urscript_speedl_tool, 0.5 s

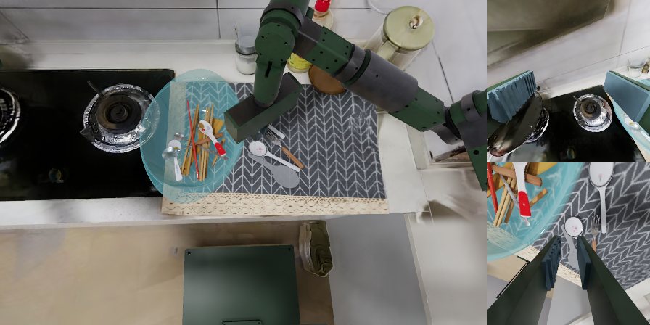R 53 544 240, 1 100 -1, 81 0 59, 20. L -366 263 220, -5 36 93, 95 31 -7, 86. Camera 682, 3 96 29, 100 -3 0

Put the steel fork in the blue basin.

speedl(in_tool([-0.114, 0.139, 0.059, 0.00, 0.00, -0.28]), a=5) # right
rq_move(197) # right
speedl(in_tool([0.000, 0.000, 0.000, 0.00, 0.00, 0.00]), a=5) # left
rq_move(0) # left
